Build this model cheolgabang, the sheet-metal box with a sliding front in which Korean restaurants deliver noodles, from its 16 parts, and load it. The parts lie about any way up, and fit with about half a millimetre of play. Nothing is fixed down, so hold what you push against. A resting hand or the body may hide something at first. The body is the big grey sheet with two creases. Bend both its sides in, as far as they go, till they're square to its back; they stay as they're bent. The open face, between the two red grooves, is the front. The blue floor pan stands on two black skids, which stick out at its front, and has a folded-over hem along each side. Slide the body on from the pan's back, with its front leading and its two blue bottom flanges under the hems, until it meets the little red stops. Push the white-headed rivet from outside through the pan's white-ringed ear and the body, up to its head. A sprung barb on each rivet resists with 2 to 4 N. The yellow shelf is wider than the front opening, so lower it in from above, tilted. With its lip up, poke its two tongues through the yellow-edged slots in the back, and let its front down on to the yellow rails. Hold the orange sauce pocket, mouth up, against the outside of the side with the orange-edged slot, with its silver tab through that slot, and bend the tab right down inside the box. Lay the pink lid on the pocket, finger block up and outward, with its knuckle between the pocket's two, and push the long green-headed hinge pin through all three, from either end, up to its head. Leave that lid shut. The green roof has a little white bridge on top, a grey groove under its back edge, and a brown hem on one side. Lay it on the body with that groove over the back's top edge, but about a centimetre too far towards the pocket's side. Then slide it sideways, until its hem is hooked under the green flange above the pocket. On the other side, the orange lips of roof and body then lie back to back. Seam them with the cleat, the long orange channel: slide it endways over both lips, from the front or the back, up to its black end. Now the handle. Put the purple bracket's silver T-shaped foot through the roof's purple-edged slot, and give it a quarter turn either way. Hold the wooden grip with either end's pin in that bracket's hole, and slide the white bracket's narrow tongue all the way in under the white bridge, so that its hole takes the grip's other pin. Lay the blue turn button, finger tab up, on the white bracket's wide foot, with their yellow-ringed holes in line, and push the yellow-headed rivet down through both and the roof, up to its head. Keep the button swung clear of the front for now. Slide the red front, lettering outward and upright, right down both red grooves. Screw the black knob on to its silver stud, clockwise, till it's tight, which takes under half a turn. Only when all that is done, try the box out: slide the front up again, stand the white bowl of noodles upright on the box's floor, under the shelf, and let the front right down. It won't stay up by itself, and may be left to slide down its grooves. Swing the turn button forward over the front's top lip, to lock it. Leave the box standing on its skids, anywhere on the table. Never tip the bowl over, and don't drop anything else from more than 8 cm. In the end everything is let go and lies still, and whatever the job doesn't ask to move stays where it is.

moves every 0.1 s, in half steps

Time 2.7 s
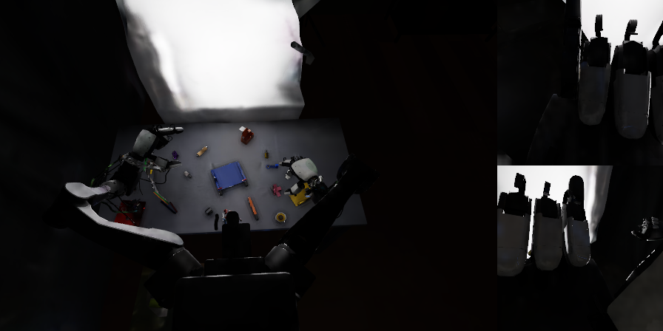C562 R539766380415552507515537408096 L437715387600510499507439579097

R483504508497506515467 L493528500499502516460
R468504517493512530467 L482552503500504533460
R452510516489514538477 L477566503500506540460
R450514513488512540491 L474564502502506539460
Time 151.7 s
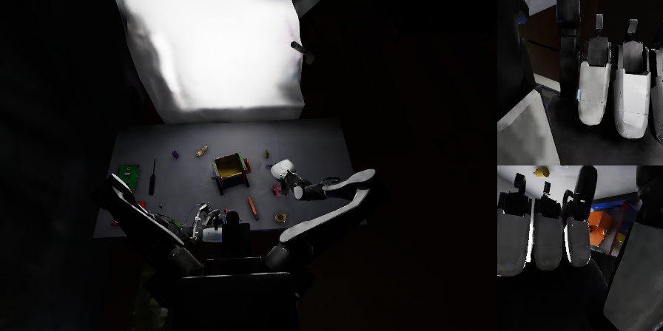C562 R537786382462592488531500405045 L475785346524577559593500462035

R498538504 L500538500
R497546502 L502544496
R494532499 L505526494
R496526501 L505522496
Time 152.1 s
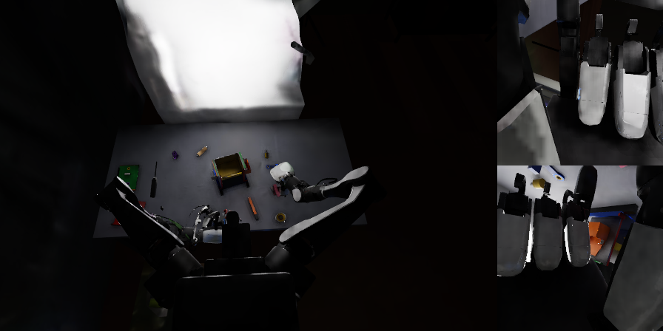C562 R536792382462592487531500405045 L474792346523577560593501462035

R498524501 L503522498
R500522500 L503520498
R499520498 L502518496
R498518501 L503516498
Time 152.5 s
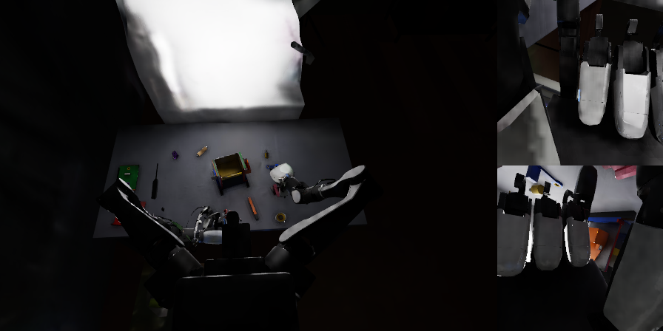C562 R537796382462592488531500405045 L474795346523577560593501463035

R500518500 L503516498
R500518500 L503516498
R500514500 L503510498
R498510501500500500487 L503506498499500498492
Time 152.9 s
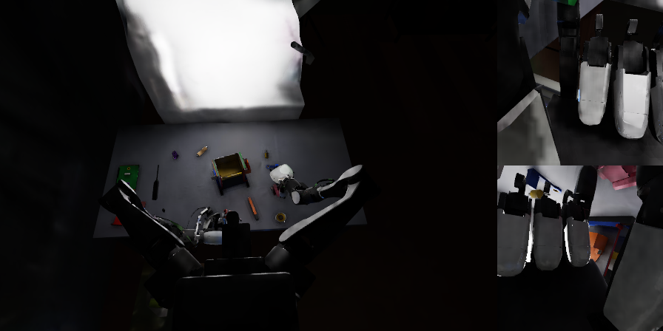C562 R537798382462592488531500405043 L474797346523577560593501463035

R499508498500500500487 L503502498499500498492
R499508498497498500476 L502500499500500500480
R500508497497498500482 L502500499500500500482
R499506498497500500475 L502500499500500500475
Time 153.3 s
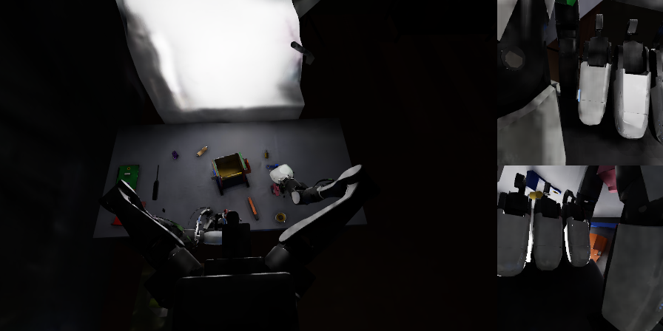C562 R537798382462592487531500405020 L474798346524577560593501462019

R499504498500500500482 L502500499500500500483
R499504498500500500488 L502500499500500500488
R499504498500500500488 L502500499500500500488
R499504498500500500488 L500500500500500500488
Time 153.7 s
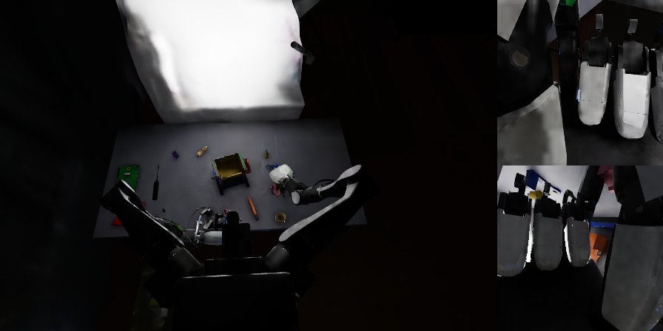C562 R536798383462592488531500405016 L475798346524577560593501463015

hold
hold
hold
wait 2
R502484496 L500472500
